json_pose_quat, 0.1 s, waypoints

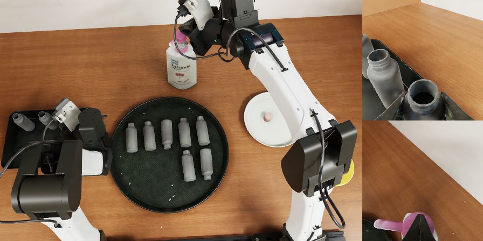R 517 0 276, 53 68 -51, 79 -62 0, 0. L 394 361 73, 64 71 -28, 74 -68 -2, 30. Camera 24 20 891, 37 0 -93, -5 -100 -2
{"right": {"position": [0.517, 0.000, 0.276], "rotation": [0.217, -0.783, -0.379, -0.443], "gripper": 0.000}, "left": {"position": [0.394, 0.361, 0.073], "rotation": [0.247, -0.735, -0.319, -0.545], "gripper": 0.030}}

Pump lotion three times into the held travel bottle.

{"right": {"rotation": [0.220, -0.779, -0.382, -0.445]}, "left": {"position": [0.392, 0.363, 0.070], "rotation": [0.245, -0.736, -0.321, -0.544], "gripper": 0.000}}
